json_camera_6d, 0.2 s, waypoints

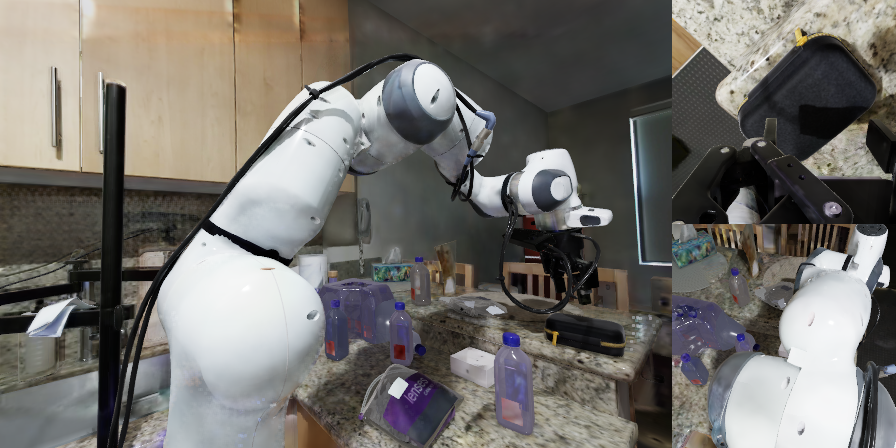R 560 170 636, 24 97 7, 9 -9 99, 68. Camera 404, -3 -100 3
{"arm": {"position": [0.560, 0.170, 0.636], "rotation": [-0.966, 0.235, 0.112, 0.093, -0.091, 0.991], "gripper": 0.068}}

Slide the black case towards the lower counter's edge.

{"arm": {"position": [0.588, 0.174, 0.638], "rotation": [-0.945, 0.244, 0.219, 0.193, -0.128, 0.973], "gripper": 0.079}}
